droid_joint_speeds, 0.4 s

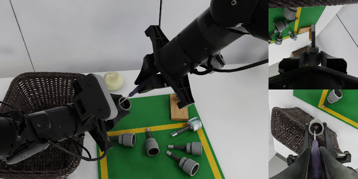R joints 24 95 -80 25 53 79, 357 -77 238, 28 51 -81, -85 -25 -45, 10. L joints -33 108 -55 38 -32 8, 382 -30 156, 52 -75 -42, 83 32 46, 30. Camera 5 -9 583, 70 -10 -71, -14 -99 0

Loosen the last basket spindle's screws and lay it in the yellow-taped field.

[0.00, 0.01, 0.00, 0.00, -0.01, 0.00, 1.00, 0.01, 0.01, 0.00, 0.01, -0.02, 0.00, 1.00]
